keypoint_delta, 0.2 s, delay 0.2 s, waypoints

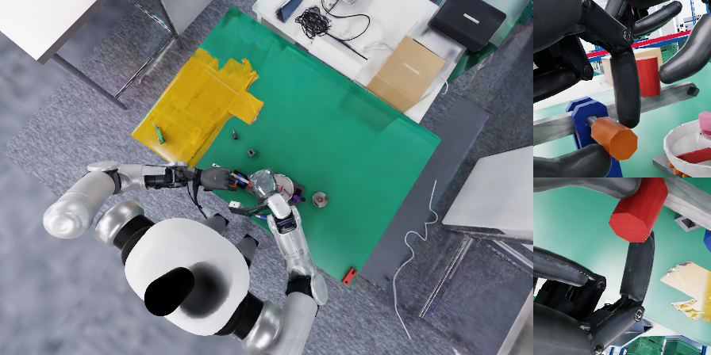R -52 964 103, -20 95 26, -27 -30 91, 18, tips 70 131 57, 54 126 141, 33 96 74, 11 104 76, -12 113 68. L -128 984 85, 61 79 -8, -74 60 29, 15, tips 43 -128 80, 5 -126 144, -10 -96 73, -31 -98 75, -50 -97 68. Camera 1117, 1 99 13, 100 -1 0

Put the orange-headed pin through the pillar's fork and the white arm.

R500500500497498508502503492t501500500 L502500503506495499494505505t500500501i500500500m500500500
